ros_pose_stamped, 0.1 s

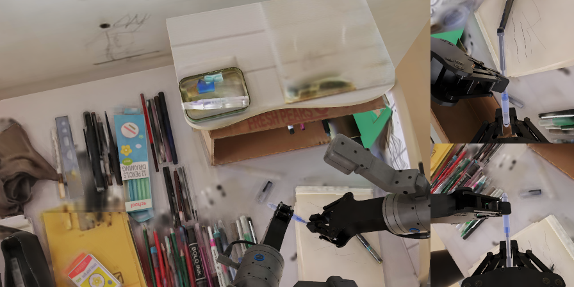R 302 -91 71, 9 65 -76, 80 -50 -33, 7. L 325 -42 69, 63 -33 -71, -60 38 -71, 10. Camera 150 80 905, 34 -3 -94, -8 -100 0
right_pose: {position: {x: 0.3023, y: -0.0907, z: 0.0714}, orientation: {x: -0.843, y: -0.410, z: -0.194, w: 0.290}}
right_gripper: {position: 0.0067}
left_pose: {position: {x: 0.3249, y: -0.0418, z: 0.0685}, orientation: {x: -0.454, y: 0.804, z: -0.322, w: 0.209}}
left_gripper: {position: 0.0100}

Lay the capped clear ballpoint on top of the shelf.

right_pose: {position: {x: 0.3023, y: -0.0906, z: 0.0715}, orientation: {x: -0.843, y: -0.410, z: -0.194, w: 0.290}}
right_gripper: {position: 0.0000}
left_pose: {position: {x: 0.3248, y: -0.0419, z: 0.0689}, orientation: {x: -0.454, y: 0.804, z: -0.322, w: 0.208}}
left_gripper: {position: 0.0223}
